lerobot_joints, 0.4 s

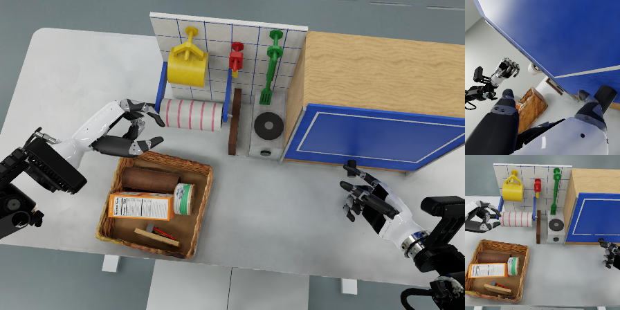R joints -5 -37 72 105 -20 -2 -25, 385 -197 104, 45 88 15, 64 -20 -74, 76, tips -3 121 209, 3 199 205, -20 118 166, -41 124 160, -62 131 156. L joints -39 66 -19 -108 46 20 -22, 387 143 209, 10 -98 -19, 96 4 28, 17, tips 13 123 200, 15 161 215, 27 115 170, 49 119 164, 70 124 158. Camera 176 0 757, 32 3 -95, 13 -99 1
{"right_j1.pos": -5.1, "right_j2.pos": -36.6, "right_j3.pos": 71.9, "right_j4.pos": 104.6, "right_j5.pos": -19.5, "right_j6.pos": -1.7, "right_j7.pos": -24.9, "right_grip.pos": 84, "right_thumb_x.pos": -3.2, "right_thumb_y.pos": 120.6, "right_thumb_z.pos": 208.7, "right_index_x.pos": 2.6, "right_index_y.pos": 198.5, "right_index_z.pos": 204.7, "right_middle_x.pos": -19.5, "right_middle_y.pos": 118.1, "right_middle_z.pos": 166.3, "right_ring_x.pos": -41.2, "right_ring_y.pos": 123.5, "right_ring_z.pos": 160.4, "right_little_x.pos": -62.5, "right_little_y.pos": 131.1, "right_little_z.pos": 156.0, "left_j1.pos": -39.1, "left_j2.pos": 66.4, "left_j3.pos": -19.2, "left_j4.pos": -107.5, "left_j5.pos": 46.0, "left_j6.pos": 19.9, "left_j7.pos": -21.5, "left_grip.pos": 18, "left_thumb_x.pos": 13.5, "left_thumb_y.pos": 123.3, "left_thumb_z.pos": 199.8, "left_index_x.pos": 14.5, "left_index_y.pos": 161.2, "left_index_z.pos": 215.2, "left_middle_x.pos": 26.9, "left_middle_y.pos": 115.4, "left_middle_z.pos": 169.9, "left_ring_x.pos": 48.7, "left_ring_y.pos": 119.5, "left_ring_z.pos": 163.8, "left_little_x.pos": 70.2, "left_little_y.pos": 124.4, "left_little_z.pos": 157.7}

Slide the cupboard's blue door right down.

{"right_j1.pos": -3.7, "right_j2.pos": -37.8, "right_j3.pos": 68.8, "right_j4.pos": 103.7, "right_j5.pos": -18.3, "right_j6.pos": -3.0, "right_j7.pos": -23.4, "right_grip.pos": 87, "right_thumb_x.pos": -3.2, "right_thumb_y.pos": 121.1, "right_thumb_z.pos": 208.5, "right_index_x.pos": 2.5, "right_index_y.pos": 198.1, "right_index_z.pos": 204.9, "right_middle_x.pos": -19.5, "right_middle_y.pos": 118.0, "right_middle_z.pos": 166.2, "right_ring_x.pos": -41.2, "right_ring_y.pos": 123.5, "right_ring_z.pos": 160.3, "right_little_x.pos": -62.5, "right_little_y.pos": 131.1, "right_little_z.pos": 156.0, "left_j1.pos": -39.1, "left_j2.pos": 66.4, "left_j3.pos": -19.2, "left_j4.pos": -107.5, "left_j5.pos": 46.0, "left_j6.pos": 19.9, "left_j7.pos": -21.5, "left_grip.pos": 24, "left_thumb_x.pos": 13.5, "left_thumb_y.pos": 124.0, "left_thumb_z.pos": 199.6, "left_index_x.pos": 14.6, "left_index_y.pos": 160.4, "left_index_z.pos": 215.1, "left_middle_x.pos": 26.9, "left_middle_y.pos": 115.3, "left_middle_z.pos": 169.8, "left_ring_x.pos": 48.7, "left_ring_y.pos": 119.5, "left_ring_z.pos": 163.8, "left_little_x.pos": 70.2, "left_little_y.pos": 124.4, "left_little_z.pos": 157.7}
